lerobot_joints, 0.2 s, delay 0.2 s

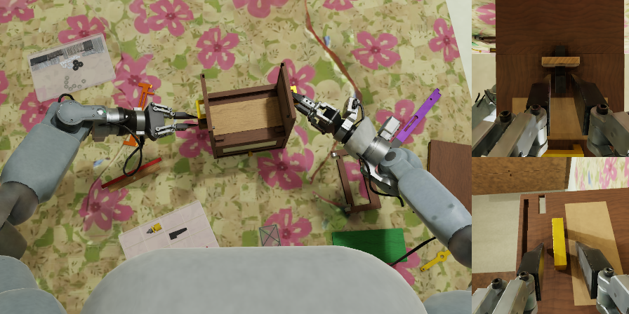R joints -47 51 -23 55 112 -28 -53, 498 -140 219, 60 80 1, 0 1 -100, 31. L joints 31 -56 27 -43 146 29 -61, 470 105 146, 12 -91 -39, 99 13 -1, 19. Camera 97 6 1200, 26 0 -97, -2 -100 0
{"right_j1.pos": -46.7, "right_j2.pos": 51.3, "right_j3.pos": -22.9, "right_j4.pos": 54.8, "right_j5.pos": 111.5, "right_j6.pos": -27.6, "right_j7.pos": -52.9, "right_grip.pos": 31, "left_j1.pos": 31.4, "left_j2.pos": -56.2, "left_j3.pos": 27.1, "left_j4.pos": -42.6, "left_j5.pos": 146.5, "left_j6.pos": 29.4, "left_j7.pos": -61.3, "left_grip.pos": 18}

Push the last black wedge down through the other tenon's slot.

{"right_j1.pos": -47.4, "right_j2.pos": 47.4, "right_j3.pos": -24.9, "right_j4.pos": 56.5, "right_j5.pos": 112.8, "right_j6.pos": -28.0, "right_j7.pos": -54.8, "right_grip.pos": 20, "left_j1.pos": 36.2, "left_j2.pos": -44.5, "left_j3.pos": 27.9, "left_j4.pos": -60.7, "left_j5.pos": 148.6, "left_j6.pos": 19.5, "left_j7.pos": -52.5, "left_grip.pos": 14}
